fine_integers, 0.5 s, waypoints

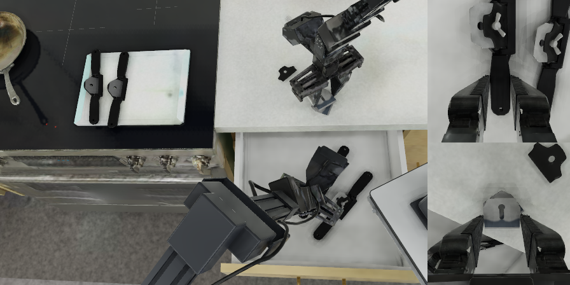R 326 -273 33, -1 0 -100, 6 -100 0, 44. L 162 -159 -113, 14 -25 -96, -88 -48 0, 23. Camera 2 3 850, 39 -2 -92, -42 -90 -16
32575,-27328,3303,-31367,-946,129,4405,16170,-15893,-11314,25559,-15109,3771,2349

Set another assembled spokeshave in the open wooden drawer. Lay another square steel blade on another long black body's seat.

32588,-27328,3301,-31366,-947,118,4028,15666,-15330,-13370,25608,-15217,3598,1202
